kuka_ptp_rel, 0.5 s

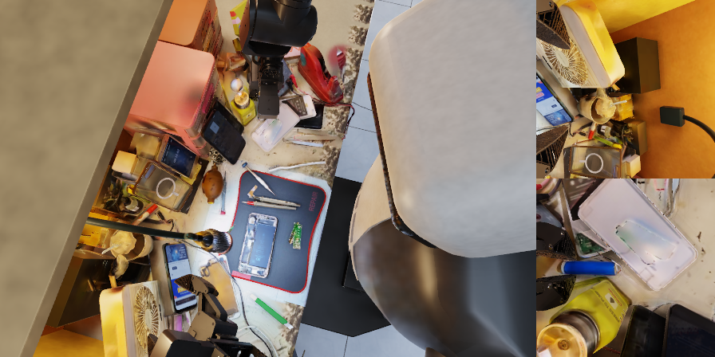R joints 74 -136 -22 -114 -34 32 10, 339 -324 16, 12 -4 -99, 96 26 11, 18. L joints 24 24 19 -157 62 73 32, 374 232 243, 79 -11 -60, -15 -99 -1, 92. Camera 207 107 884, 6 -23 -97, -97 -25 0

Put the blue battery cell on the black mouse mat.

R: PTP_REL {A1 -3.69, A2 0.99, A3 1.32, A4 -2.78, A5 -0.05, A6 0.65, A7 1.11}
R: GRIP(5.6)
